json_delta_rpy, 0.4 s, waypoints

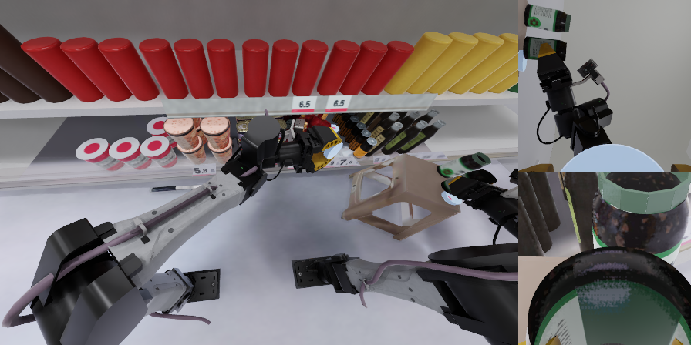R 201 -636 207, 86 -33 -38, -39 -92 -6, 44. L 278 -192 303, 4 -100 6, 15 6 99, 46. Camera 77 11 572, 48 -8 -87, -9 -100 4

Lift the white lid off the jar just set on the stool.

{"right": {"position": {"x": 5.7, "y": 6.8, "z": 14.1}, "rotation": {"roll": -0.8, "pitch": -2.0, "yaw": 2.1}, "grip": 0.35}, "left": {"rotation": {"roll": -0.1, "pitch": -0.1, "yaw": 0.0}, "grip": 0.36}}
